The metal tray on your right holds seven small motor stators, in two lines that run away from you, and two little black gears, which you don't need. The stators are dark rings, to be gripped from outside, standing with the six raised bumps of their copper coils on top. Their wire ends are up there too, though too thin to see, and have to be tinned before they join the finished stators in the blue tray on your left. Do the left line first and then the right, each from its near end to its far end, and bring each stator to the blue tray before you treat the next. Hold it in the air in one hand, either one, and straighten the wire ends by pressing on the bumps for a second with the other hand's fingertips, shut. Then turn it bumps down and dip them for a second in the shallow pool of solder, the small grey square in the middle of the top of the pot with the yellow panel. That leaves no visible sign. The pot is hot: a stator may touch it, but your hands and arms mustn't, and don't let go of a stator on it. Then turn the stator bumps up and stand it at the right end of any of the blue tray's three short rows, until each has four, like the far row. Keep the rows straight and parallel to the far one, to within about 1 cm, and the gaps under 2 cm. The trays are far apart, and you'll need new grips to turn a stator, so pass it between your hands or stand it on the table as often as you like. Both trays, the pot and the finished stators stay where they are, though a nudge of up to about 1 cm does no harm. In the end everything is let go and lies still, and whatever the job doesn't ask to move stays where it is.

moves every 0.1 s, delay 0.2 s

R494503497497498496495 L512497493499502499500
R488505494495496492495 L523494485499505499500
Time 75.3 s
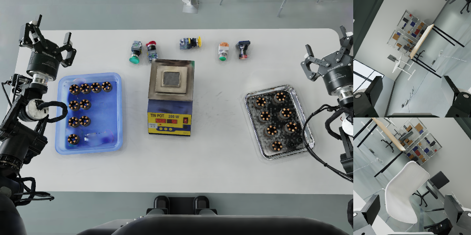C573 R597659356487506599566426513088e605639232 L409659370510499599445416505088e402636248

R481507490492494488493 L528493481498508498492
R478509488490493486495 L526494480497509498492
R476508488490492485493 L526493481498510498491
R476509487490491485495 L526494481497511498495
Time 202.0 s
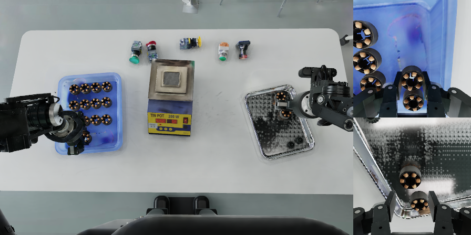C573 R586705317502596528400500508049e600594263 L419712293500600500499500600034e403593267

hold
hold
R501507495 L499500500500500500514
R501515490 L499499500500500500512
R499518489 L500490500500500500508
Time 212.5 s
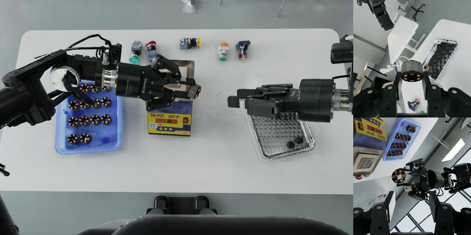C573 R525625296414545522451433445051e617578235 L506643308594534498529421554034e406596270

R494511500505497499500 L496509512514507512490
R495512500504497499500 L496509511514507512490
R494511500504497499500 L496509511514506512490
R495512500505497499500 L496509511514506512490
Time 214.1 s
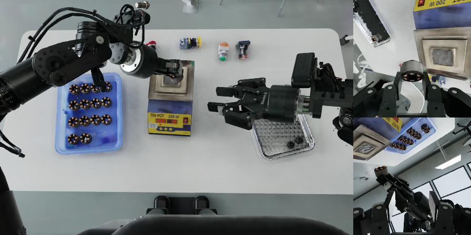C573 R516638300412541524459460418051e614586246 L495660328551583521585455472034e420586275

R495513502505497498500 L497508510514506512490
R495512502505497499500 L497509510514506512490
R496513502505498498500 L497513509514507512490
R495513501505498498500 L497516509514507512490
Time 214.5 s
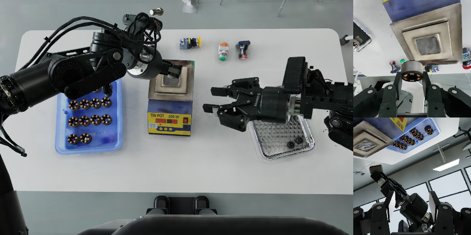C573 R513642301411540524462468413051e612588249 L493664333539586533587477457034e424585276

R496511500503498499500 L499522505508505507490
R498509500501498499500 L502524501503502503490
R500507501501499499500 L501523500502500501490
R500506501 L501518500502501501490
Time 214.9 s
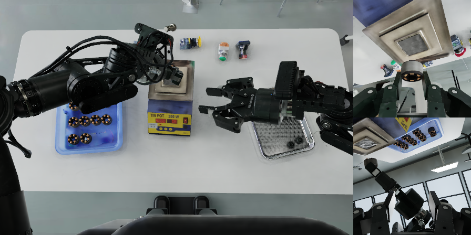C573 R511645302411539524465475410051e611590251 L492671336531584544585496448034e427587277

R500506500501500499500 L500515500
R500506500 L501511501
R500505499 L501509501501500500490
R501505500500499498500 L501507501
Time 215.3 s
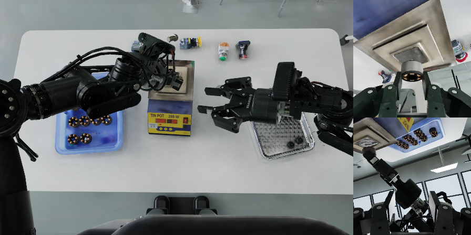C573 R510646302411538524465477409051e610591252 L491678336530584545585499447034e429591278

R501505500 L501507500
R501504500e501505499 L501507501
R502503500e502505498 L502506500
R503503500 L502504500
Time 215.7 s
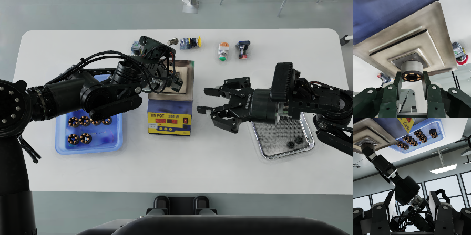C573 R510646302411539524466478408051e610591253 L491681337530584546584500446034e429593278

R502502501 L501503500
L501502501
hold
hold
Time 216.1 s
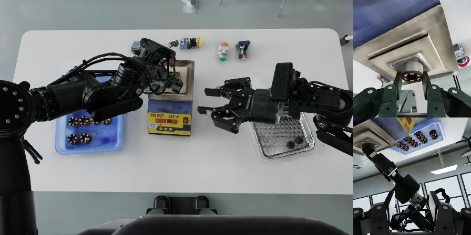C573 R510647303411540524466478409051e610592252 L491682336530584546584499446034e430594278

hold
hold
hold
hold
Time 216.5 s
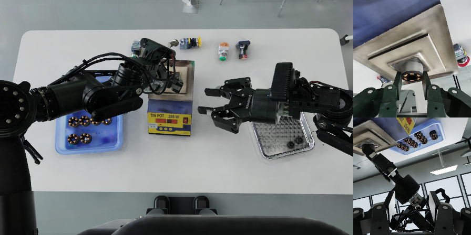C573 R510647302411540524466478409051e610592252 L491682337530584546584499446034e430593278

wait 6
R498500505 L501486498499499499490
R497501510 L501471497498498498490
R497500510501500500500 L502468499499498497490
R496500513502499500500 L502471494495495494490
R494501518503499500500 L503472487490492491490
R494501522503499500500 L503468487490490489490
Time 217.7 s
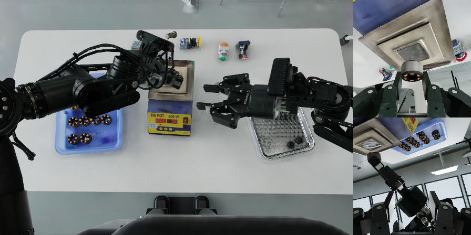C573 R510648306411540524466478409051e609593255 L492674335531585543586494449034e427588277

R493501522503499500500 L502468486490490489490
R494501521503499500500 L501469486490491489490
R494501519 L501470487490491490490e490479490
R483505515 L501475489492493492490e495479491
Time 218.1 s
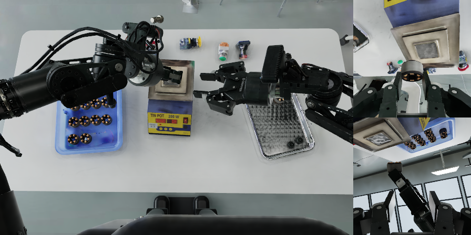C573 R508649314411539524467482407051e604595260 L493662328538586534590474464034e422583275

R471510510 L501479493495495494490
R466513506 L501489496497497496490
R466514507 L500496499
R475509505 L501498499e505491498
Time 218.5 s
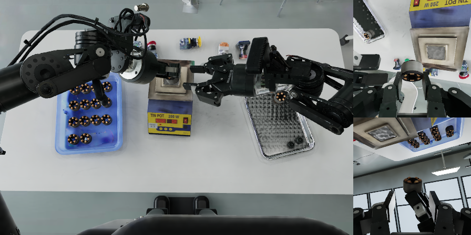C573 R500652320411539524467483407051e598599265 L493654324544585528589461476034e419576272

R484505503 L502499499e506489498
R494502502 L502498500
R498500501
R500499501501500500471
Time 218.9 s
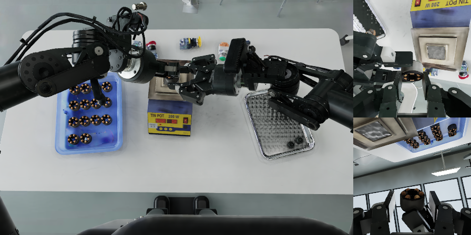C573 R492655322411539523468483407051e591602269 L493653324545585528589461477034e419574271

R500499501501500500471
R500500501500500500482
R500500501500500500489
R500500501500500500489 L495490496500500500518
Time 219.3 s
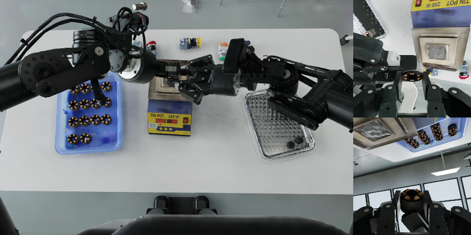C573 R491655322411539523468483407034e591602270 L493653324545585528589460477034e419574271

R500500501500500500489 L491481493500500500518
R501501501 L486472492501500500514
L483469492e488476481
L487474494e493478483
